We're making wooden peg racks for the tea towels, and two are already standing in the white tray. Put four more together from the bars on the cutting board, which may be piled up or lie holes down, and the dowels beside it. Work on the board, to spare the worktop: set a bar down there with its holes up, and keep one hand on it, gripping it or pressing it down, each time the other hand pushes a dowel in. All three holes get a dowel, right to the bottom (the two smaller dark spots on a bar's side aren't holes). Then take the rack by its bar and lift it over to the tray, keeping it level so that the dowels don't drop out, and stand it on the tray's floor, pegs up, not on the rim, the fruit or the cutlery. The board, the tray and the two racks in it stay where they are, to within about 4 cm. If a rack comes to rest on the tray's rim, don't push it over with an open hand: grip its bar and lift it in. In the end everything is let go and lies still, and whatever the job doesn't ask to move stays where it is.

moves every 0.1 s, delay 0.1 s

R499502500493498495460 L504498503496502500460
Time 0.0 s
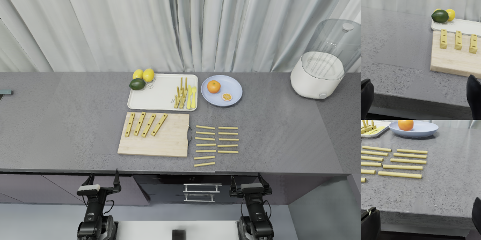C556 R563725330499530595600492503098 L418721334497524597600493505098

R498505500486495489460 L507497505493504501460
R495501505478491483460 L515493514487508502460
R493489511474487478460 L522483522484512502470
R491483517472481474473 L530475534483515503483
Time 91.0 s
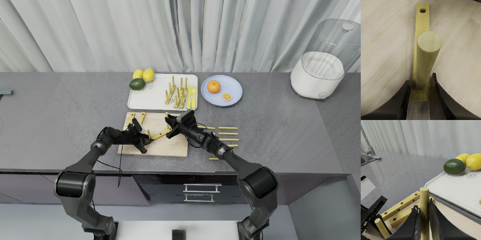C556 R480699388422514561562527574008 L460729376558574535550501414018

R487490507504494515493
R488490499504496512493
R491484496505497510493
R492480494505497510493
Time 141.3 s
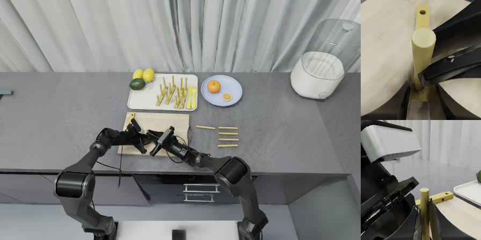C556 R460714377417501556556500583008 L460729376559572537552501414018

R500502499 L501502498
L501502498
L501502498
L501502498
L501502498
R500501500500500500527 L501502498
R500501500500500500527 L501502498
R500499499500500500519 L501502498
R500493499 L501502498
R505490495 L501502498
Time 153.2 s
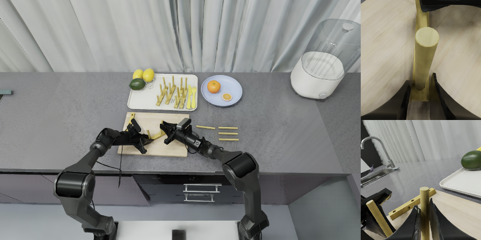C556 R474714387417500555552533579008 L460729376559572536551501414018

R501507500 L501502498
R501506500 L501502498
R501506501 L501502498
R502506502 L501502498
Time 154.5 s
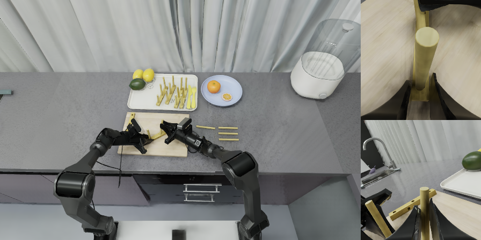C556 R474714387416499554551532580008 L460729376559572536551501414018

R501505503505501494493 L501502498
R500504502505501494493 L501502499
R500504501506502494493 L501502499
R499504500506502494493 L501502498
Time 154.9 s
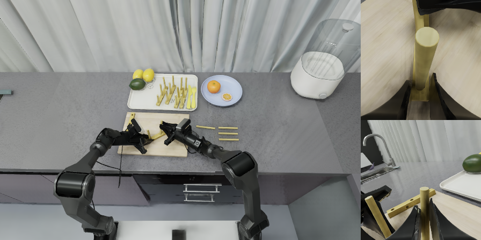C556 R474714387416499554552526582008 L460729376559572536551501414018

R499504499506501493493 L501502498
R499503499507501494493 L501502498
R499503498507501494493 L501502498
R498503497508501493493 L501502498
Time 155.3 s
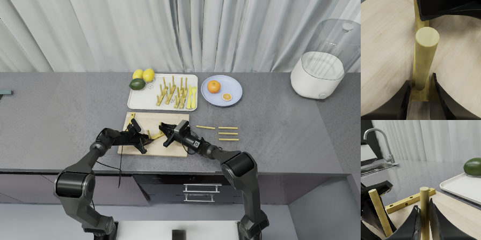C556 R473715386415499553553517583008 L460729376559572536552501414018

R498504496508501493493 L501502498
R497504496507501493493 L501502498
R498505496507501493493 L501502498
R498506497506501494493 L501502498
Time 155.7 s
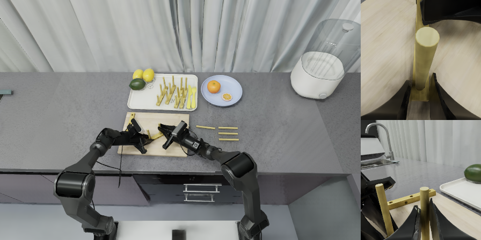C556 R472715385415499553553506585008 L460729376559572536552501414018

R499505498504501495493 L501502498
R500504499501501497493 L501502498
R500504500 L501502498
R500504501 L501502498
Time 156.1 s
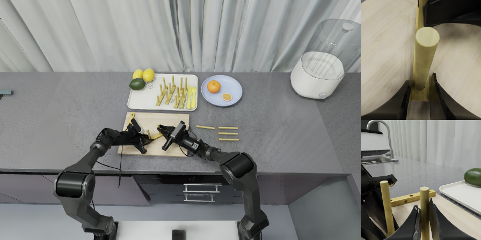C556 R471715384415499553553500585008 L460729376559572536552501414018

R501504501 L501502498
R501504501 L501502498
R500504501 L501502498
R500504501 L501502498
R500504501 L501502498
R500504500 L501502498
R501503500 L501502498
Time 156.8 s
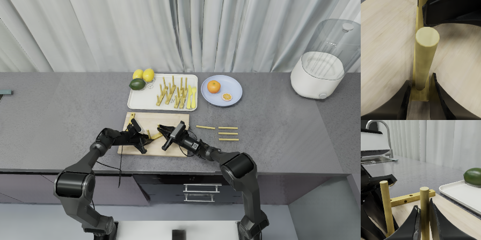C556 R471715384416499554554500584008 L460729376559572536552501414018

R501503500 L501502498
R501503500 L501502498
R500503500 L501502498
R500503500 L501502498
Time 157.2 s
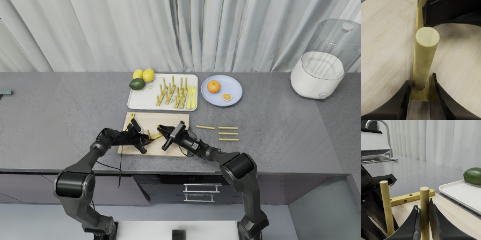C556 R471715384416500554554500584008 L460729376559572536552501414018

R500503500 L501502498
R500503500 L501502498
R500502500 L501502498
R500502500 L501502498
R500502499 L501502498
R500502500 L501502498
L501502498
L501502498
L501502498
L501502498
L501502498
R500501500500500499527 L501502498
R500501500500500500527 L501502498
R500499499500499500519 L501502498
R499487497503499504500 L501502498
R504479493504498505500 L501502498
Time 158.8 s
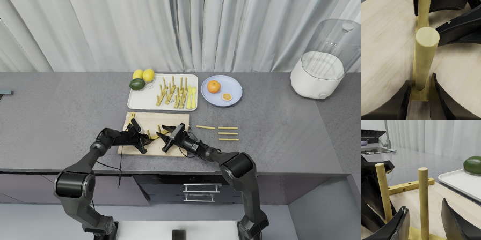C556 R472720384416506554554500584034 L460729376559572536552501414018

R509476490503498504500 L501502498
R522477490504502499500 L501502498
R533479492505506494500 L501502498
R545489498508513481490 L501502498
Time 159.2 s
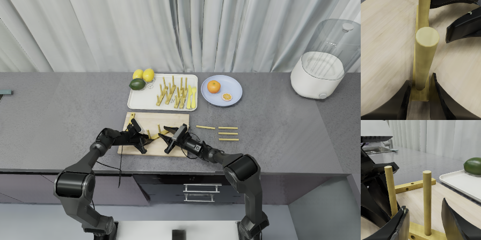C556 R476717381416507554554499584034 L460729376559572536552501414018

R552497502510517470490 L501502498
R556502503510518461494 L501502498
R559505502508518458500 L501502498
R561507499504514456500 L501502498
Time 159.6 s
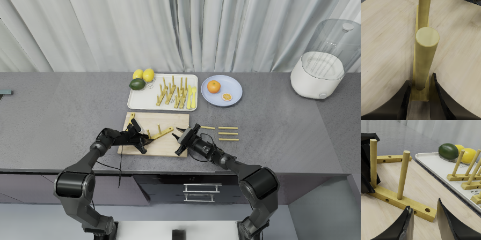C556 R493716379433529568561470573024 L460729376559572536552501414018

R561509496500511454500 L501502498
R556510496494507458500 L501502498
R539507497494502469500 L501502498
R539507495490500469500 L501502498
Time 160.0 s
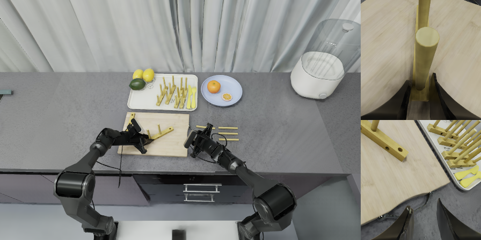C556 R512719377462557573547444568024 L460729376559572536552501414018

R544509493483496467500 L501502498
R553511492477495463500 L501502498
R554513490470490466500 L501502498
R553518489464488471500 L501502498
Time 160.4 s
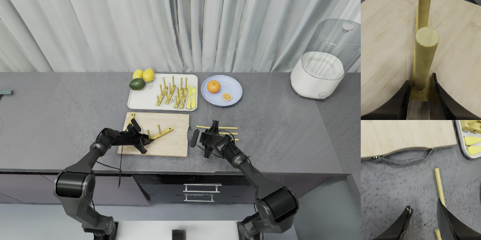C556 R527719375484579559525445580024 L460729376559572536552501414018

R551520494461486478500 L501502498
R549520498460487484500 L501502498
R541516505469492491500 L501502498
R533513509479496496500 L501502498
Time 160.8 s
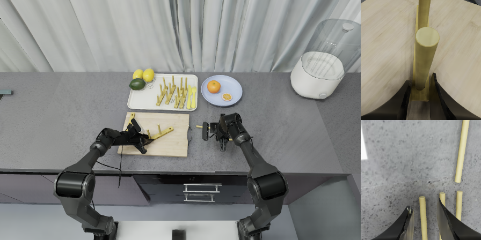C556 R542722376497597526505475597024 L460729376559572536552501414018

R520510504487499498500 L501502498
R510507496491499499500 L501502498
R504506491492499499500 L501502498
R503505489492499499500 L501502498
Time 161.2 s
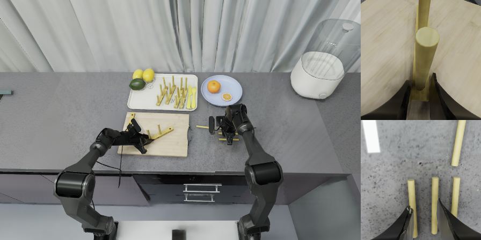C556 R548724381499598518504482598024 L460729376559572536552501414018

R503505490493499499500 L501502498
R503505489493499499500 L501502498
R503504491494499499500 L501502498
R502503494496499499500 L501502498
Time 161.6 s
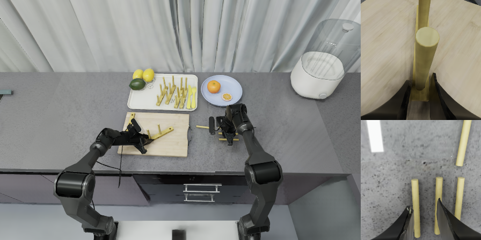C556 R549725380499599514503486599024 L460729376559572536552501414018

R501502497 L501502498
L501502498
L501502498
L501502498
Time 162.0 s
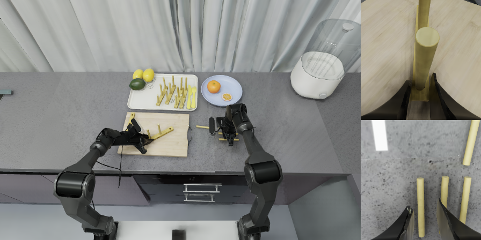C556 R549725378499599512503489599024 L460729376559572536552501414018

L501502498
R500506501499500500500 L501502498
R500511501497500499500 L501502498
R500520501495500499500 L501502498
R500527501493500499500 L501502498
R500525500494500499500 L501502498
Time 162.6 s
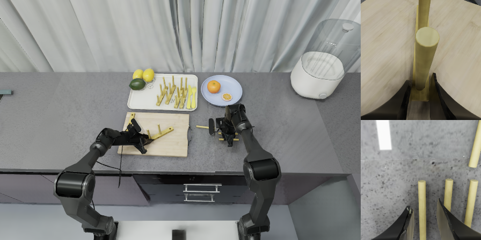C556 R549730379500600507502493600024 L460729376559572536552501414018

R500520499495500499500 L501502498
R500512499 L501502498
R500508499 L501502498
R500505499 L501502498
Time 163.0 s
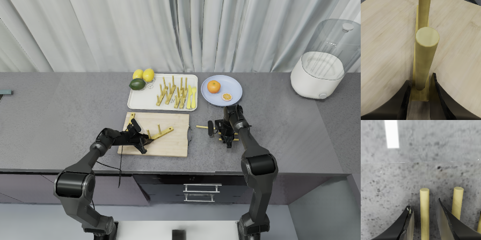C556 R549735378501600502502498600024 L460729376559572536552501414018

R500505499 L501502498
R500504498499500500477 L501502498
R500503498499500500477 L501502499
R500503498500500500491 L501502498
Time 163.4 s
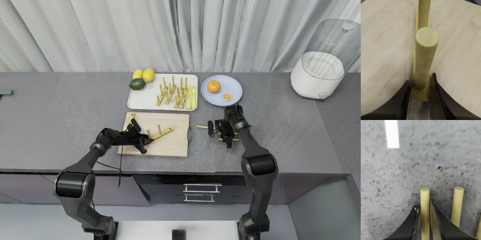C556 R549735378501600502502498600009 L460729376559572536552501414018

R500502499500500500493 L501502498
R500500499501500500493 L501501498
R500499499501500500493 L501502498
R501488502505502500493 L501502498
R501478505509503500493 L501502498
R497464515521511501493 L501502498
R493455524531518501493 L501502498
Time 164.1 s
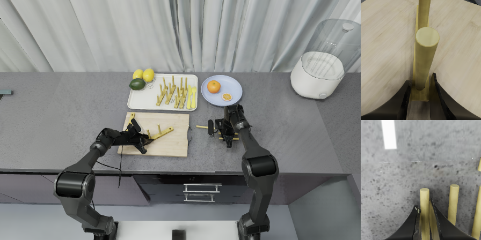C556 R549732379500600506505494600008 L460729376559572536552501414018

R480452526539522506493 L501502498
R468452523543522510493 L501502498
R458452519543520518493 L501502498
R454450519543517525493 L501502498
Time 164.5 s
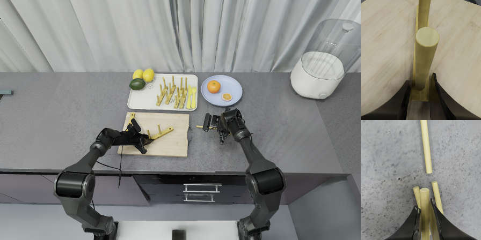C556 R542719384501591542528459587008 L460729376559572536552501414018

R450449518540512532493 L501501498
R448449517537508537493 L501502498
R445450515532502542493 L501502498
R443450512528498546493 L501502498
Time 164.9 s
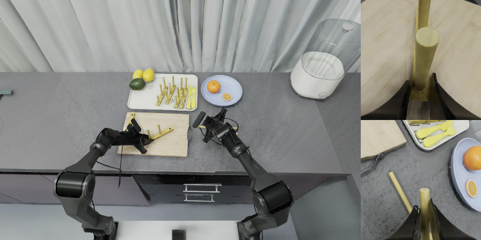C556 R528708388488568573557444561008 L460729376559572536552501414018

R442453509522492549493 L501502498
R444455506517490548493 L501502498
R456462502513489536493 L501502498
R454467500507484536493 L501502498
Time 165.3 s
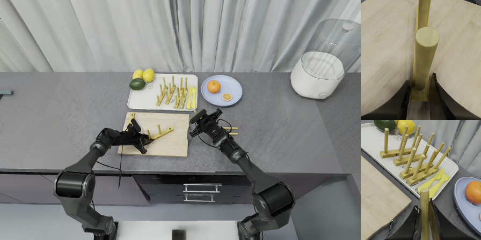C556 R514700391464541584579465551008 L460729376559572536552501414018

R451470499503480540493 L501502498
R447472498496475545493 L501502498
R446471497493472546493 L501502498
R453471499491472542493 L501502498
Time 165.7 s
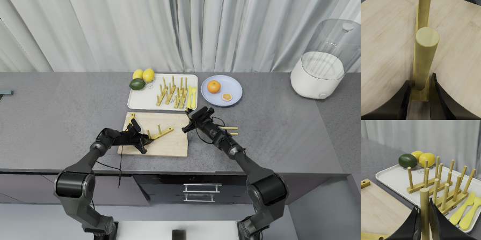C556 R502698394440524577579497562008 L460729376559572536552501414018

R460473501492472537493 L501502498
R471482501496479527493 L501502498
R479490500499486519493 L501502498
R484495494501492513493 L501502498
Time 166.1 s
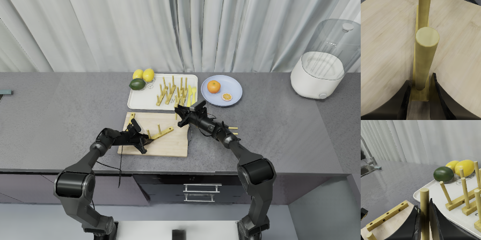C556 R491699398421511561561528574008 L460729376559572536552501414018

R485495491502494510493 L501502498
R487490489503495510493 L501502498
R487487487503495509493 L501502498
R490481488504495509493 L501502498
